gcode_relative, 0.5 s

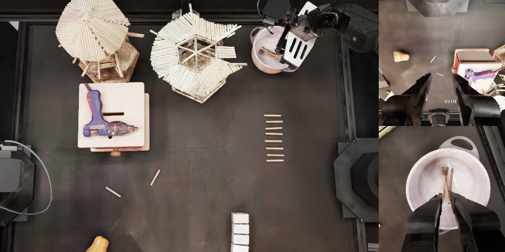R 325 -236 67, 10 29 -95, 91 -41 -3, 8. L 12 316 246, 1 -26 -97, 100 2 1, 32. Camera -2 -3 871, 16 -1 -99, -1 -100 1

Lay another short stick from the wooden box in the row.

T1 G91 G1 X-59.1 Y21.5 Z19.6 A-1.5 B0.6 C7.1 S26.2
T2 G91 G1 X0.0 Y0.0 Z0.0 A0.0 B0.0 C0.0 S32.3
